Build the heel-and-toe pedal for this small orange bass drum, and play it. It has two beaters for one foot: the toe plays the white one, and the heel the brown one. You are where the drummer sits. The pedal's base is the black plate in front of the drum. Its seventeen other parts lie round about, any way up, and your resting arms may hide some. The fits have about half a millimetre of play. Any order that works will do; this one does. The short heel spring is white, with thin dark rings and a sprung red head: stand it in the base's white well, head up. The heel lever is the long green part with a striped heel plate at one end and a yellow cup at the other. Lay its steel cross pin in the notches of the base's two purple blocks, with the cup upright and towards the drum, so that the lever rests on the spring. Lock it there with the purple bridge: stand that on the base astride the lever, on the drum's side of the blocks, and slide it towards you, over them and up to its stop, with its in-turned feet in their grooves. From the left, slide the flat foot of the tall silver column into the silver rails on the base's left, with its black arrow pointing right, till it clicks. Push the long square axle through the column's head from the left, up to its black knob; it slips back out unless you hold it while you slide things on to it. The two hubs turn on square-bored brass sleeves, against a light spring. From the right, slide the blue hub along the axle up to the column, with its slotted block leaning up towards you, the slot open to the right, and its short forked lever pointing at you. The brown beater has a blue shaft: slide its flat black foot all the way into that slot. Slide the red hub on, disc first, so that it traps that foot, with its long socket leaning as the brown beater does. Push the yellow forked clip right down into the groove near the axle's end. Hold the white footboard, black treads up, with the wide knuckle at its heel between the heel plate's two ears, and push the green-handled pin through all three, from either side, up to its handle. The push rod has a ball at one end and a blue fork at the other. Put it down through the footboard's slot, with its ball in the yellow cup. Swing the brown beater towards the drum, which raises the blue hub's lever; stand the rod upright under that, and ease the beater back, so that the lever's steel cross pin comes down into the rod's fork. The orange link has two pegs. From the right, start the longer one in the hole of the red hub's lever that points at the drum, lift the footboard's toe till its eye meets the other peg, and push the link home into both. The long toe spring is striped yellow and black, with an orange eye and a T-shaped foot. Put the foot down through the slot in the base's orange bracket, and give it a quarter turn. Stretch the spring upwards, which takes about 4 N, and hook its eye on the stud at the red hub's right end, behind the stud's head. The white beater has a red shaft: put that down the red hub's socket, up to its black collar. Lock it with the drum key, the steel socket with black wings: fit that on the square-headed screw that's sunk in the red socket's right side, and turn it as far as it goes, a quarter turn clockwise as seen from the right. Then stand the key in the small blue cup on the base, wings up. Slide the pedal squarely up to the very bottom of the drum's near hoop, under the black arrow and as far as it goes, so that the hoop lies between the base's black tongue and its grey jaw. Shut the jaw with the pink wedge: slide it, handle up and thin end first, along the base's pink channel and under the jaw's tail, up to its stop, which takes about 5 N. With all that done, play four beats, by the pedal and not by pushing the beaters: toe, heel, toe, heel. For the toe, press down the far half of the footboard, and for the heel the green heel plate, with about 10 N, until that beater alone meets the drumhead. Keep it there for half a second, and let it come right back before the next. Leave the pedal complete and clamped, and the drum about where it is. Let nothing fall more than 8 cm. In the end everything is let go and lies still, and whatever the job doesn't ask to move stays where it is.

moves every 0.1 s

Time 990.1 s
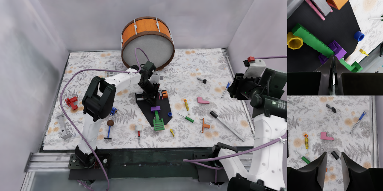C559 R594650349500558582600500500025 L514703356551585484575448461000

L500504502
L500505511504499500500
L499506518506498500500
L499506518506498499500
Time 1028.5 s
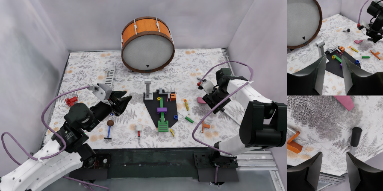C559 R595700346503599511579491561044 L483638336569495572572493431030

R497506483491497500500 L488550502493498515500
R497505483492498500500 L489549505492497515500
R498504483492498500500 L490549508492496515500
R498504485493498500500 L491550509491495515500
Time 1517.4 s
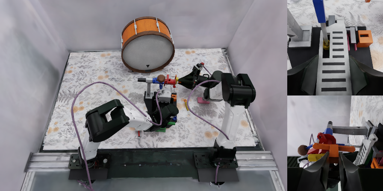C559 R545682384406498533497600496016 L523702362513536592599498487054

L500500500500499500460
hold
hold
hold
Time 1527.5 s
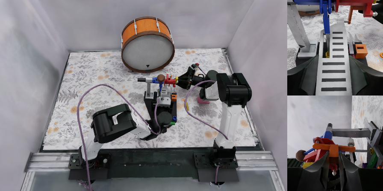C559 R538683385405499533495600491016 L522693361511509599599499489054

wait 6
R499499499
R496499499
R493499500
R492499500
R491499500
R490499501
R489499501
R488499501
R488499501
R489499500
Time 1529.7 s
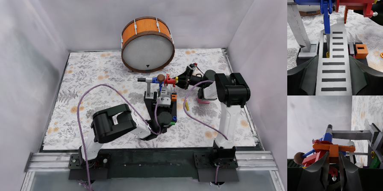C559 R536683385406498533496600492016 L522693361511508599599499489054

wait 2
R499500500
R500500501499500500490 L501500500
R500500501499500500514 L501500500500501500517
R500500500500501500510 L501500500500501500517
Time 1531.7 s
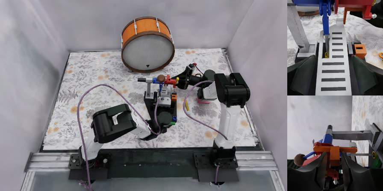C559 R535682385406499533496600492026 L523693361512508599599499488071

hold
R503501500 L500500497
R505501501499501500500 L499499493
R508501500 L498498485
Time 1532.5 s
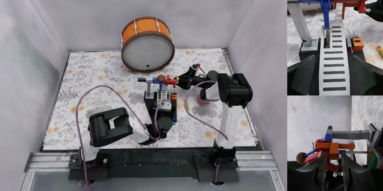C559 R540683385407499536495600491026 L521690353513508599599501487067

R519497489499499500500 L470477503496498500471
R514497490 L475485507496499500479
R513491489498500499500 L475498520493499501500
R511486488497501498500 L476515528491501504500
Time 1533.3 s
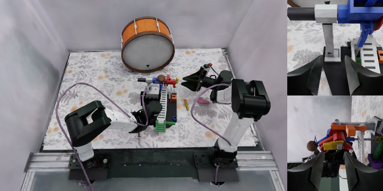C559 R549672376410503543500600494038 L505686366507520598600503493042

R512497461488507492500 L490513515492504499500
R508506472488505494500 L498509506494504498500
R503521480485506493500 L502506501496504498500
R500532486482507491500 L503503500498503497500
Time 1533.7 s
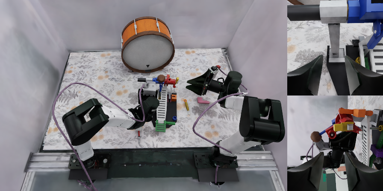C559 R552668367413511549508599492038 L503689369508525596599504490042

R497541493479508486500 L502501501499502497500
R495543499480507481500 L501500502499501496500
R493545502481505478500 L501500502499501496500
R493546503482503475500 L500500502499500497500
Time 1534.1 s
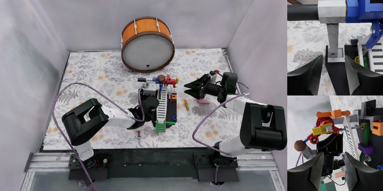C559 R551675367420528553520596480038 L504689369510526596599503489042

R497544497482500474500
R499542492483498473500
R502539486483496473500
R504538480482494474500
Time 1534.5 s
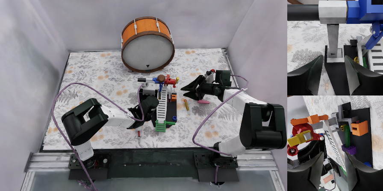C559 R550684367430552549543585471038 L504689369510526596599501489042

R506536475482492474500
R507532472482491474500
R509529468482489475500
R510526465481488475500
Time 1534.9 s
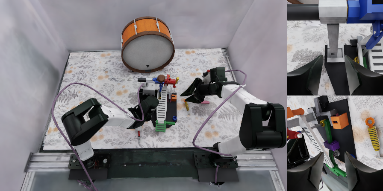C559 R551691360444574537567567467038 L504689369510526596599501489042

R513522463481486476500
R514519462481485476500
R516515461481484477500
R517512461480484478500
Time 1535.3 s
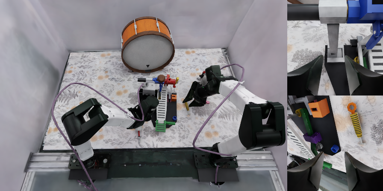C559 R555694353458588523583547471038 L504689369510526596599501489042

R516509471480483479500
R514508482479482479500
R510509497479481480500
R507511505479480481500
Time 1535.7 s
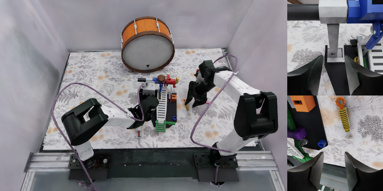C559 R558694352471595508593530480038 L504689369510526596599501489042

R506513506478481482500
R505513503479482483500
R506511497481486486500
R505510493483488488500
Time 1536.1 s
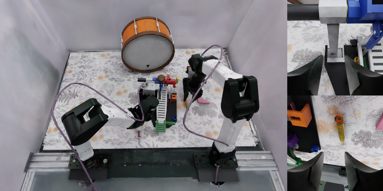C559 R558698359485599492599514495038 L504689369510526596599501489042

R505508491484489489500
R504508492485490490500
R503509493485491491500
R503509491486493492500
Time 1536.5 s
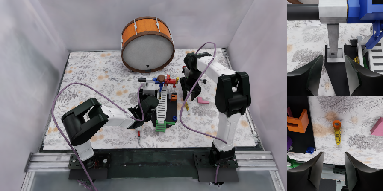C559 R558699362493599487600508504038 L504689369510526596599501489042

R503509491485493492500
R502509491486493491500
R501507490487494492500
R501506487488496494500
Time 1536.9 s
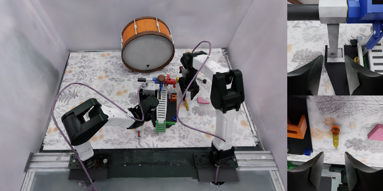C559 R558701364498598483600504509038 L504689369510526596599501489042

R503504485489498495500
R503503487490499496500
R502503488491499496500
R502503488491499496500
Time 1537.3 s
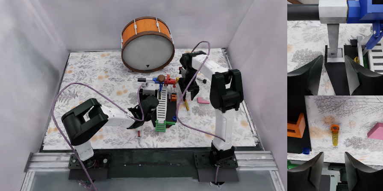C559 R558701363500598480599502510038 L504689369510526596599501489042

R502504489491499497500
R501502489493500498500
R500500493496500499500
R500497496
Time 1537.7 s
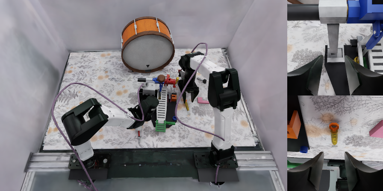C559 R559702360502596473599501511038 L504689369510526596599501489042

R499498499
R499498500
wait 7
R500501500500500500500 L501500502
R499502499 L501501503
R499505498 L501501506
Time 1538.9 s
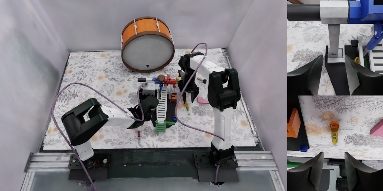C559 R559702360502596473599501511038 L503689369510526596599501490042

R499508497 L502502508
R500509497 L504502508
R501511496 L506503509
R500511497 L508505509
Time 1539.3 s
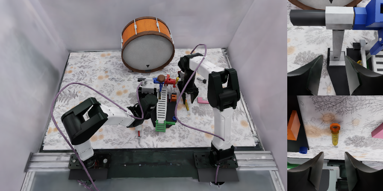C559 R559704359502596473599501512038 L502688371508526596600500492042

R500511497 L508506509
R500512497 L508506510500503500500
R500512496 L510505510500504500500
R500512496 L510505510500504500500
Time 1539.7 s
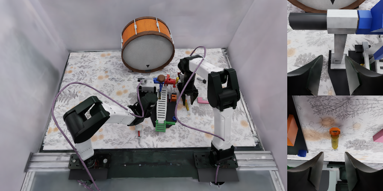C559 R559706359502596473599501512038 L502689373507526596600501493042

R500512496 L511505510500504500500
R500512497 L511505510500504499500
R500511497 L511505510500504499500
R500511497 L511505510500503499500
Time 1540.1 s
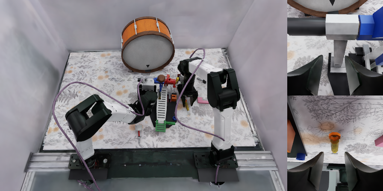C559 R559709358502596473599501512038 L502690376507526596600502493042

R500512497 L511505510500503499500
R500511496 L511505509501504499500
R500510496 L510505508500504500500
R499509497 L509505507500504500500
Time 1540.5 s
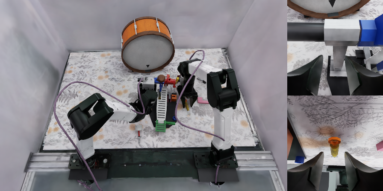C559 R559711357502596473599501512038 L502690378506526596600501493042

R499507497 L510504505500504500500
R500506498 L510504504500504499500
R500505497 L510505503500504499500
R500504497 L509504503500503499500
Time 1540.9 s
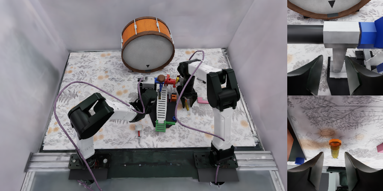C559 R559712357502596474599501512038 L503691379507526596600501493042

R500504497 L509504502500503499500
R500504497 L508504502
R501504497 L506502501
R500503498 L504500501
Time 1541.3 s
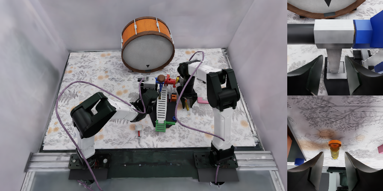C559 R559712357502596473599501512038 L505692380509526596600501490042

L502499500
hold
hold
hold
hold
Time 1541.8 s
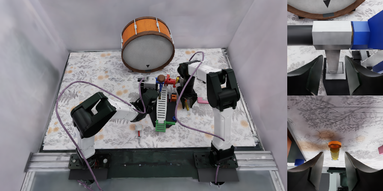C559 R559713357502596473599501511038 L505692380510526596599500490042

R500500500500500499462 L499500499500500501460
R500500499500500499462 L499500499500500501460
R500500499500500499476 L499500499500500501472
R500500499500500500488 L500500499500500500482
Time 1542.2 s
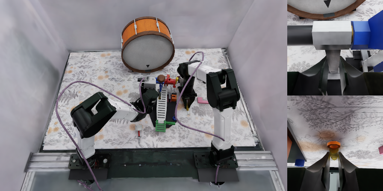C559 R559713357502596473599500511013 L505692380509526596599502490018

R501500500500500500488 L500500499500500499482
R501499500500500500488 L500500499500500499482
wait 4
R500495500
R500490500
R501479500499501500490
R503469501
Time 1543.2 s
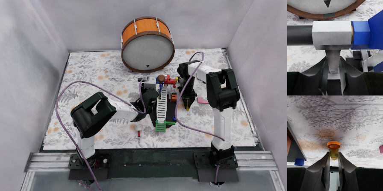C559 R559712356503596472599500511013 L505692380509526596599502490018

R514460507501501500490
R525455512503501501490
R537457512504500501490
R545462511503499500490
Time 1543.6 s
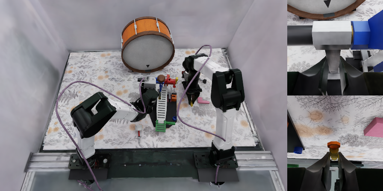C559 R565703359501597474600501507013 L505692380509526596599502490018

R547467509503497500490
R533476506502496500490
R533476504502495500490
R535474504503495500490
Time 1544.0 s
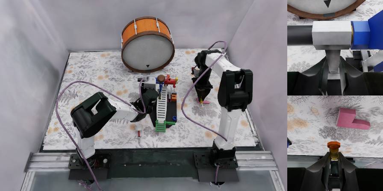C559 R575698360501597474600501506013 L505692380509525596599502490018

R541470505504496500490
R534474505504496500490
R536473503505497499490
R537474501505496498490
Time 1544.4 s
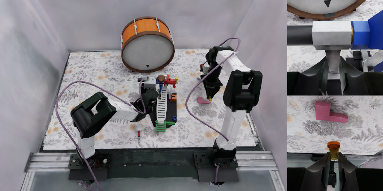C559 R587693361501597477600500506013 L505692380509525596599501490018

R534474501505495498490
R528478507511497497490
R521483511517498496490
R509490517523498495490
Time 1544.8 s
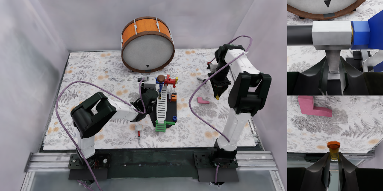C559 R594689361503598482600498506013 L505692380509525596599501490018

R500496521527498494490
R496498528530499494490
R494500533532501495490
R493497537534503496490
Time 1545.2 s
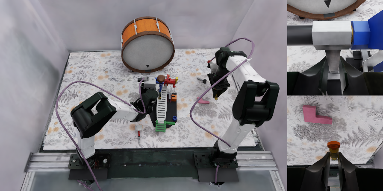C559 R593689362507600506600492506013 L505692380509525596600501490018

R494495538535504496490
R493491538536504497490
R492487539536504498490
R492484538537505499490
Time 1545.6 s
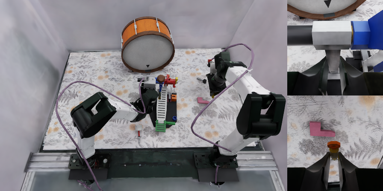C559 R590690366510595531599489501013 L505692380509525596600501490018

R492481538537505500490
R491478535537505501490
R491475535538505502490
R491471533538505503490
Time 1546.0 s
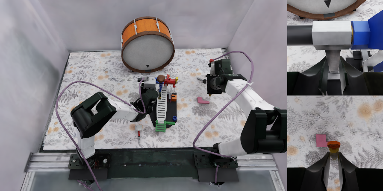C559 R587689368511583554599491495013 L505692380509525596600501490018

R490468531539504503490
R490465529539504504490
R490462527539504505490
R490460523539504506490
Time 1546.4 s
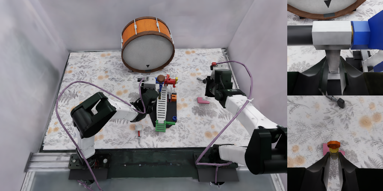C559 R584686369510567574599496490013 L505692380509525596600501490018

R490457521539504507490
R490455516539503508490
R491453513539503509490
R488455512537503509490
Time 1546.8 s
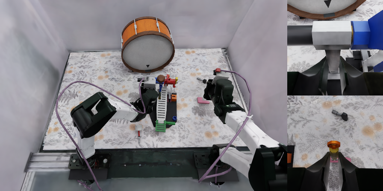C559 R581682368509548587599503488013 L505692380509525596600501490018

R484457512535502509490
R473467518529502507490
R466476521522502506490
R467480523518503505490
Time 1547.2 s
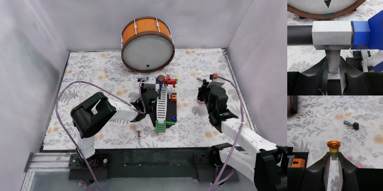C559 R571680369504530595599510492013 L505692380509525596600501490018

R468487520514504505490
R470490517513506505490
R465494514512506504490
R475490513511506504490
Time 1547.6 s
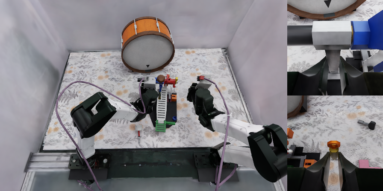C559 R560685371503529596599510493013 L505692380509525596600501490018

R476490510511506505490
R477487509512507506490
R471489508512505506490
R473490507511504506490
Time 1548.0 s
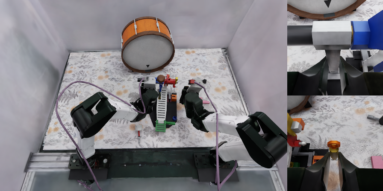C559 R552690370505528596599508493014 L505692380509525596600501490018

R480487508511505506490
R483483508511506507490
R483484507511505507490
R484484507510504507490
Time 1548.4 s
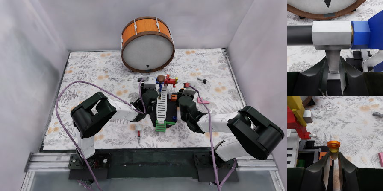C559 R548691369506526596599508492014 L505692380509525596600501490018

R486484509509504507490
R487484509509504506490
R489483509508503506490
R488484509508503506490
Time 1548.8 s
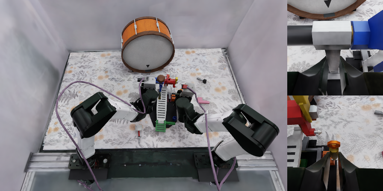C559 R545692368507524597599509490014 L505692380509525596600501490018

R487485508508502506490
R486486508508502506490
R487486508507502506490
R489486509506501506490
